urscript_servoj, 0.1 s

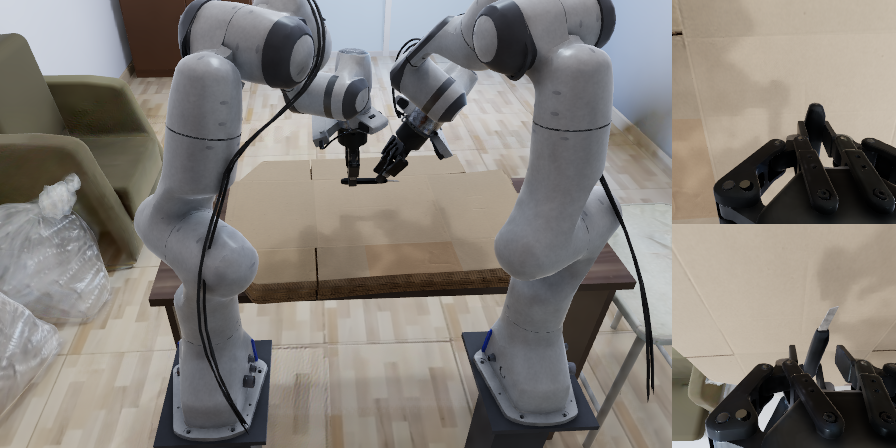R joints 32 11 -17 -130 56 135 -118, 505 -67 160, -1 56 -83, -100 1 2, 45. L joints -46 16 15 -120 -7 136 62, 502 5 148, 2 -1 -100, 100 0 2, 21. Camera -691 105 895, 80 -4 -60, -5 -100 0
servoj([0.5589, 0.1852, -0.2944, -2.2682, 0.9847, 2.3552, -2.0555]) # right
rq_move(124) # right
servoj([-0.7950, 0.2762, 0.2579, -2.0986, -0.1167, 2.3747, 1.0889]) # left
rq_move(193) # left

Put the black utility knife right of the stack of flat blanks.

servoj([0.5633, 0.2218, -0.2783, -2.2348, 1.0243, 2.3681, -2.0893]) # right
servoj([-0.7825, 0.3054, 0.2615, -2.0406, -0.1259, 2.3271, 1.0997]) # left
rq_move(255) # left
